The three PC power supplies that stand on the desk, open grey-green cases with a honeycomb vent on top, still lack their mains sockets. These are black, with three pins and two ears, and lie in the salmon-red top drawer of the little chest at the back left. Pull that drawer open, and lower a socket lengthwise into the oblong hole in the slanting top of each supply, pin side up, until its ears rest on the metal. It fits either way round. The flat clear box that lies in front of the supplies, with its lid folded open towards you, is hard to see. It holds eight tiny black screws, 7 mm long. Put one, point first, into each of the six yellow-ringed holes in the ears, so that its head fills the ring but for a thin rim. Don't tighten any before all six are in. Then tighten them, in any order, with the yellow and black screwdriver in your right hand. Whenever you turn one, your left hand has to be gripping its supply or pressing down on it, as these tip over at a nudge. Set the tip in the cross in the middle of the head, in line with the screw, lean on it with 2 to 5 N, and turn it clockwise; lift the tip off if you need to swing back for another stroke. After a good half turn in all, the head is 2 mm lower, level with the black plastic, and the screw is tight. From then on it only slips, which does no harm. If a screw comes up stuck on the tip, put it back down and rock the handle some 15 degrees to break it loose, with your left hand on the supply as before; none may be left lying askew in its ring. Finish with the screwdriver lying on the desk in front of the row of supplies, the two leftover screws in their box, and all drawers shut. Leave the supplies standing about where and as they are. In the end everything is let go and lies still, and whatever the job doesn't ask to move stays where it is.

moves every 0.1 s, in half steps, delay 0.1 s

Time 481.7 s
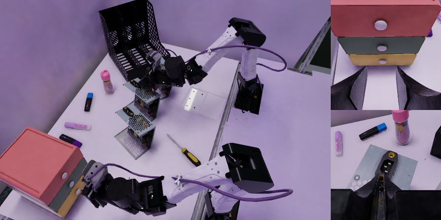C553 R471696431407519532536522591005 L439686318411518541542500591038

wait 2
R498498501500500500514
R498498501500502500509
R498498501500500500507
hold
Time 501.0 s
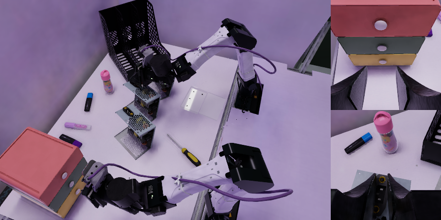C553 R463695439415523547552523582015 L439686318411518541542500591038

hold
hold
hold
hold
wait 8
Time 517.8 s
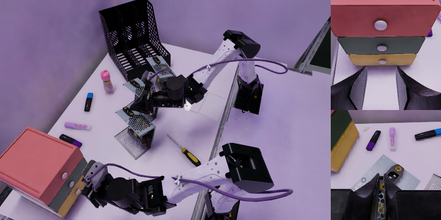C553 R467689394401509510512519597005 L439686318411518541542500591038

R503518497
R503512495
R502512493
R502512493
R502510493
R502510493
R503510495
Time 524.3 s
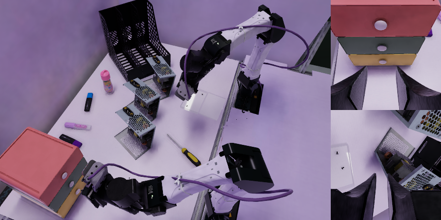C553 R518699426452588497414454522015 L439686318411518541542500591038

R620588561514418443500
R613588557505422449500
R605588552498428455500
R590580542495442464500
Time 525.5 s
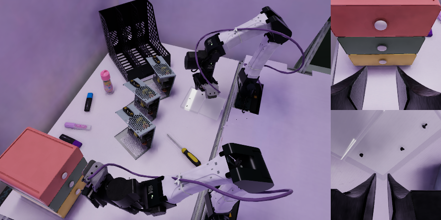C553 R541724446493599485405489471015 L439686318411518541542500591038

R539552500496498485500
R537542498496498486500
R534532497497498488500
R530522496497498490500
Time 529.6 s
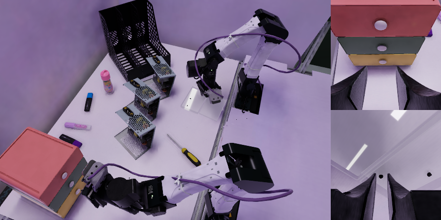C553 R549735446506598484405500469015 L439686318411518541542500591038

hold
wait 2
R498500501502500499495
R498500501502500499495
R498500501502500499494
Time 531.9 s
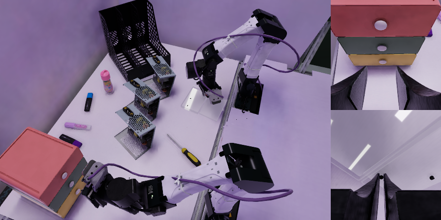C553 R550735446509598484405504468005 L439686318411518541542500591038

R458490499500500506500
R463490500500500508500
R467490501500500508500
R471490500498500509500
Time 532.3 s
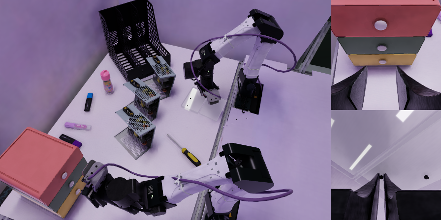C553 R548735446510598484405505468005 L439686318411518541542500591038

R471490501498500509500
R471490501498500509500
R473490499498500509500
R475490499498500509500
R481492499500500508500
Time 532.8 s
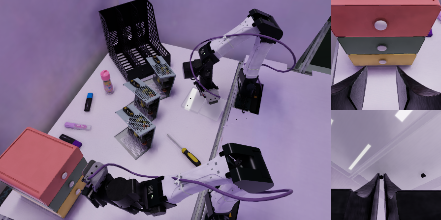C553 R546734445509598484405504468005 L439686318411518541542500591038

R487496499
R492498500
R494498500
hold
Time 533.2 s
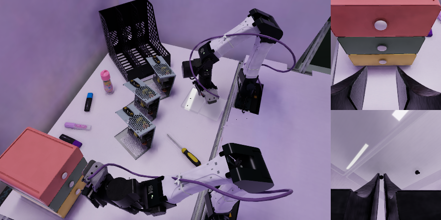C553 R545734445507598484405501468005 L439686318411518541542500591038

hold
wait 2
R501502502
R501504502
R500506500
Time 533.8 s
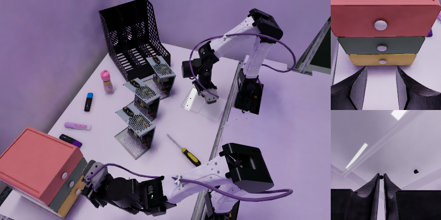C553 R544734445506599484405501468005 L439686318411518541542500591038

R502508499
R504508501
R506508500
R509508502
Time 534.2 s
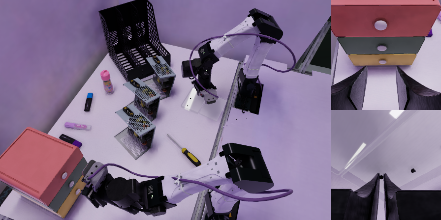C553 R543734445505599484405499468005 L439686318411518541542500591038

R511508501
R511508501
R511508501
R511508501
R511508501
R511508501
R508506500
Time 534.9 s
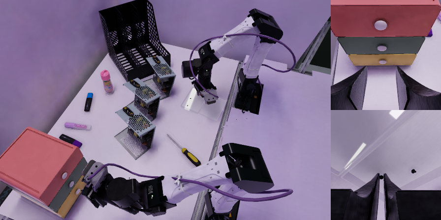C553 R544735445505599484405500468005 L439686318411518541542500591038

R504502501
hold
hold
R500500500499500498514
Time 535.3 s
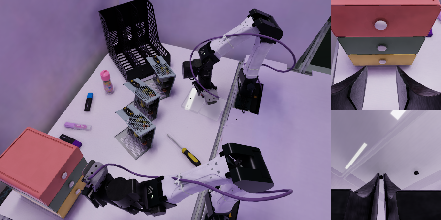C553 R544735445506599484405500468005 L439686318411518541542500591038

R500500500499500498512
R500500500499500498510
hold
hold
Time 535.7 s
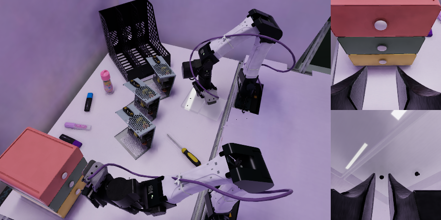C553 R544735446506599484405501468017 L439686318411518541542500591038

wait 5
R499498498500500500495
R499498498498500501495
R499498498498500501495
R499498498498500501494
R499498498498500501495
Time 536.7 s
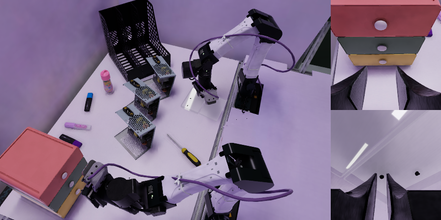C553 R544735446506599484405501469011 L439686318411518541542500591038

R499498496498500501495
R499500496499500502495
R497500497499500502495
R497500497499500502496
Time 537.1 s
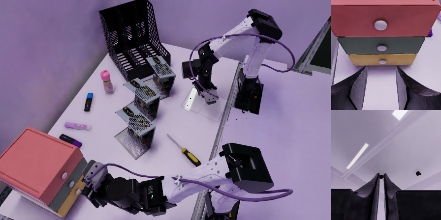C553 R545735446507599484405502469005 L439686318411518541542500591038

hold
hold
R498498499501500502506
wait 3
R501448504512522505500
R505398509523542510500
R467372494530562533500
R433372483532574556500
R427400476527578561500
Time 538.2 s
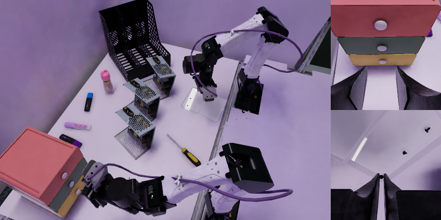C553 R539720442490599491402488485005 L439686318411518541542500591038

R427420476520582561500
R417422477510582568500
R404414474501582574500
R399416471494580576500
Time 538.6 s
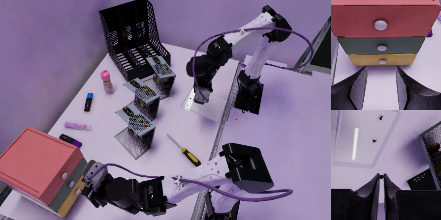C553 R532710436465594505407465513005 L439686318411518541542500591038

R396418468488578578500
R396424466481576577500
R395424464476574579500
R393422463468572581500
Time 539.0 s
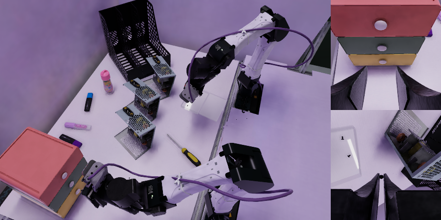C553 R520702429443581513429443541005 L439686318411518541542500591038

R392420461462570583500
R392420461458566584500
R393418458454564583500
R393420458448562584500
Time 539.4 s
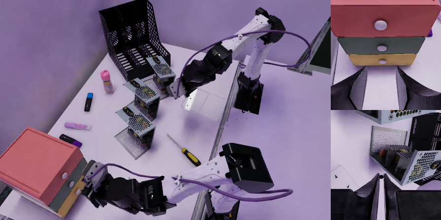C553 R509697424427566519458435563005 L439686318411518541542500591038

R395418458444560583500
R397420457440556585500
R397420457437554583500
R399422457433552582500
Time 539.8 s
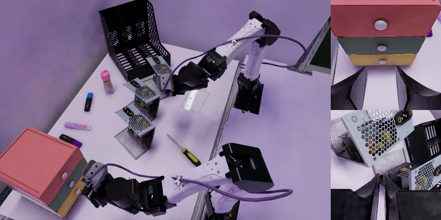C553 R495691417414544525497446584005 L439686318411518541542500591038

R402422458431550581500
R404426458428548579500
R406428459426546578500
R409434460427542576500
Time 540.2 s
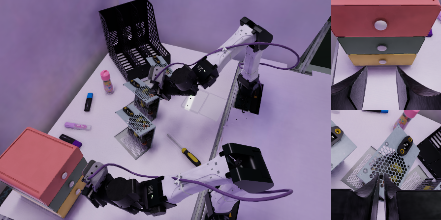C553 R481686410409526532525474593005 L439686318411518541542500591038

R411440462427540574500
R418450466433534566500
R426458470439532560500
R439470479452526546500
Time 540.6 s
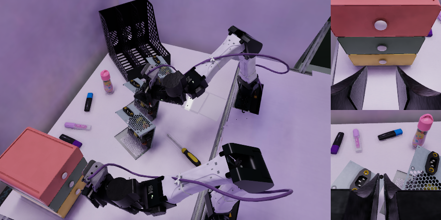C553 R469684404408514537538505593005 L439686318411518541542500591038

R448482485462524535500
R465500495477520521500
R475514500486518510500
R488528509496516501500
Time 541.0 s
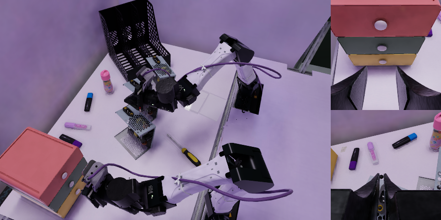C553 R462685399409509540541522588005 L439686318411518541542500591038

R495534512503514495500
R500530515505514495500
R499524513503512497500
R497512513502512499500
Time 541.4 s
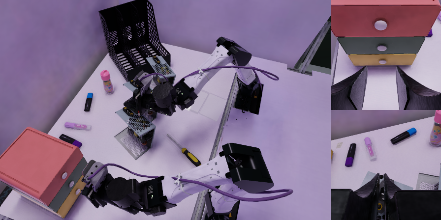C553 R461689399410512541543519588005 L439686318411518541542500591038

R497506513501512502500
R497500513499512504500
R497498513499512504500
R497498513499512504500
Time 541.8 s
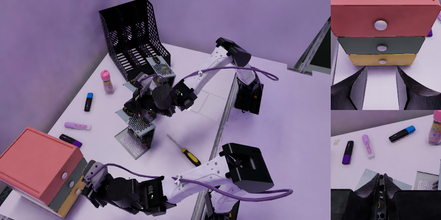C553 R461691399410513541543518588005 L439686318411518541542500591038

R497498513499512504500
R499498511497510505500
R500496506497508505500
R499494504497506505500
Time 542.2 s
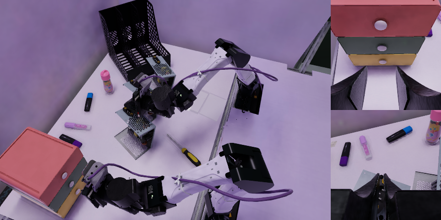C553 R461691400411512544546517587005 L439686318411518541542500591038

R498492501
R498494501
R499496498
hold
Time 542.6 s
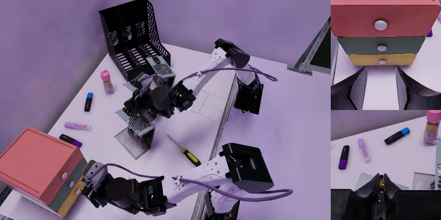C553 R461690401412511547548519586005 L439686318411518541542500591038

hold
hold
hold
hold
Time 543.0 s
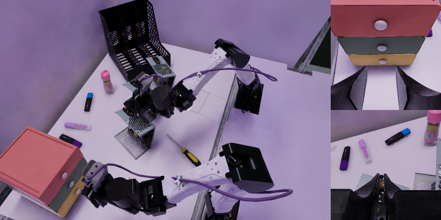C553 R461690401412511547548520585005 L439686318411518541542500591038

R499510498501498498500
R498516499
R498522499503498495500
R497528497505498495500
R499532496504498493500
R499532496504498493500
R499524498504498493500
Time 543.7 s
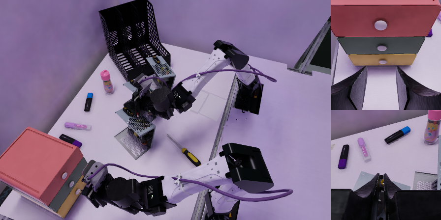C553 R460692400412511547548519586005 L439686318411518541542500591038

R499518498503498495500
R499514498
R501514498
R499514498
R501514498
R499512498
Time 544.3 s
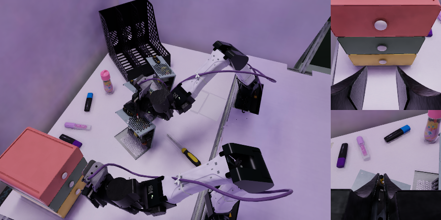C553 R460694400412512547548518586005 L439686318411518541542500591038

R501510498
R501508498
R501506498
R502506499
R500506500
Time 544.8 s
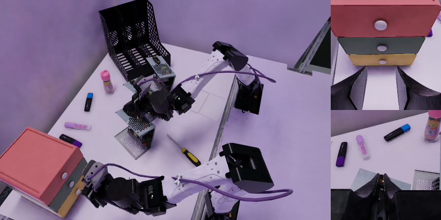C553 R460695400412512547548517586005 L439686318411518541542500591038

R501504502
R502504499
hold
hold
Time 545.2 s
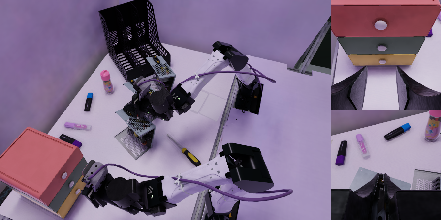C553 R460695400412512546548517586005 L439686318411518541542500591038

hold
R501502502500500500514
R501502502500500500509
R501502502500500500507
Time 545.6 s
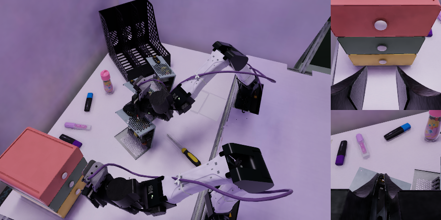C553 R460695400412513546548517586011 L439686318411518541542500591038

hold
hold
hold
hold
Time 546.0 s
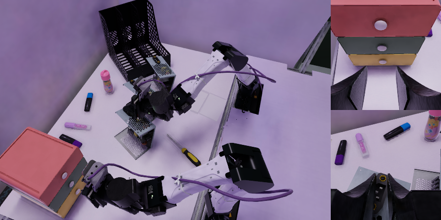C553 R461695400412513546548516586015 L439686318411518541542500591038

hold
hold
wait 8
R536478495520490480531
R574460490539478460531
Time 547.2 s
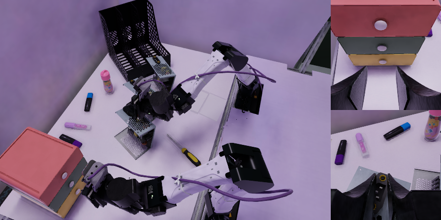C553 R461696400412513546548516586018 L439686318411518541542500591038

R598456480554466448524
R613450465562454444500
R606466457564448444500
R598490463565446443500
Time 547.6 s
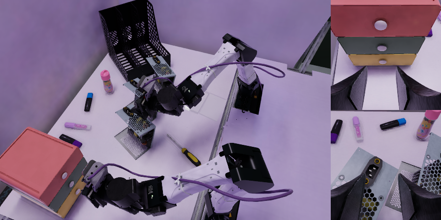C553 R471690397409522536535491593045 L439686318411518541542500591038

R589508470567446443500
R588512474567446443500
R588506474566444447500
R588498472563442450500
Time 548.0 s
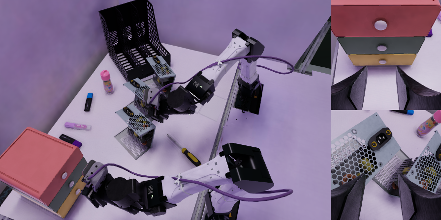C553 R485694390411540521501455589045 L439686318411518541542500591038

R584488473560440453500
R581482472556440456500
R577478471553438459500
R575476470551436459500
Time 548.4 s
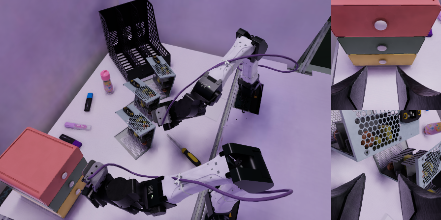C553 R495698386417555511469438572045 L439686318411518541542500591038

R575480470549434460500
R573482472547434460500
R571490471547432460500
R573498470547430460500
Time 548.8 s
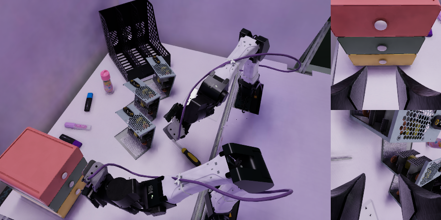C553 R505700381430571501435435540045 L439686318411518541542500591038

R570506469547428458500
R570518467547428458500
R569530465548426456500
R570538467548426454500
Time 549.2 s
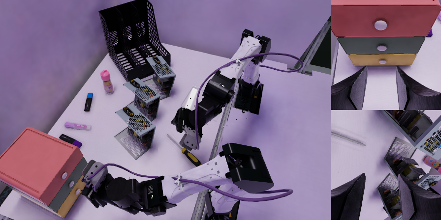C553 R514702376444583496417444505045 L439686318411518541542500591038

R572540466545424453500
R574538466543424451500
R571538464539426452500
R570540460537426453500
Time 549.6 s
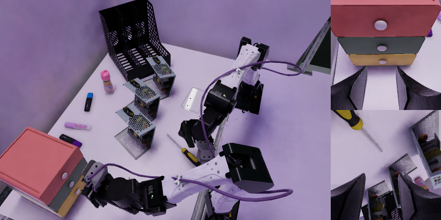C553 R522708370464593496412465468045 L439686318411518541542500591038

R562542461532434456500
R554540461529442461500
R541536468525456469500
R533532477520466474500
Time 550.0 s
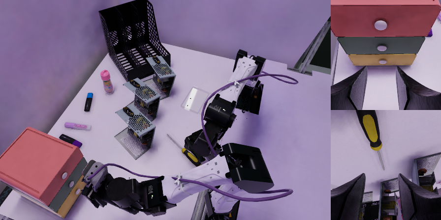C553 R527716362480598500420484442045 L439686318411518541542500591038

R528530488519478478500
R524530496518484481500
R521530501517490485500
R519534503517492485500
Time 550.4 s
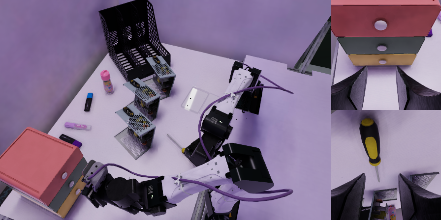C553 R527722359487599504423492436045 L439686318411518541542500591038

R518530504515494488500
R515526500511494489500
R515514502510494491500
R518502506508494492500
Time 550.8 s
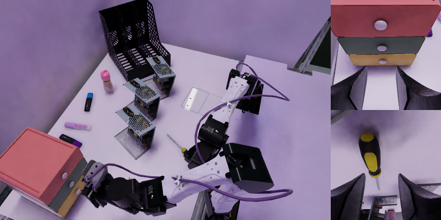C553 R527728358490599508423497436045 L439686318411518541542500591038

R516492504507494494500
R516490506507494494500
R516490506507494494500
R518492506507494494500
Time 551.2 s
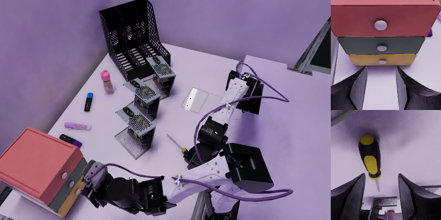C553 R527727358490599508424498435045 L439686318411518541542500591038

R516494506507496494500
R514498507505496495500
R510500506
R503502505
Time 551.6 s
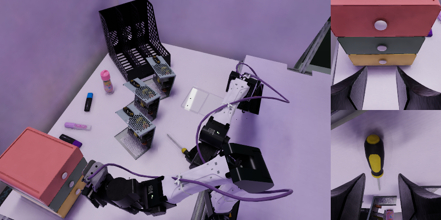C553 R529726358492599510425501434045 L439686318411518541542500591038

R501502504
hold
hold
hold
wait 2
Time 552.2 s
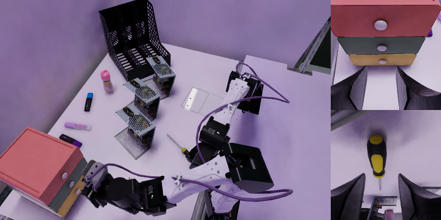C553 R530727359493599511425501433045 L439686318411518541542500591038

hold
hold
R498496499
R498496499
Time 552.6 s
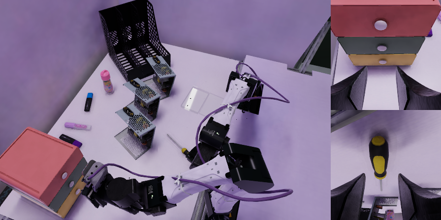C553 R530727359493599511425502433045 L439686318411518541542500591038

R497496497
R495492497
R497492497
R497492497
